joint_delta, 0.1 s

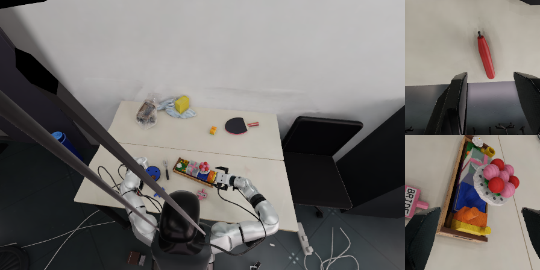R joints -66 -90 70 -9 48 -13 31, 306 -113 140, 41 74 -53, 87 -15 46, 75. L joints -92 55 -101 44 -34 89 -75, 234 296 57, -34 2 -94, -8 -100 1, 44. Camera -119 -57 1012, 62 3 -79, 8 -100 3

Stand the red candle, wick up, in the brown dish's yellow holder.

R589480514514715419508501 L497502499496498504513499
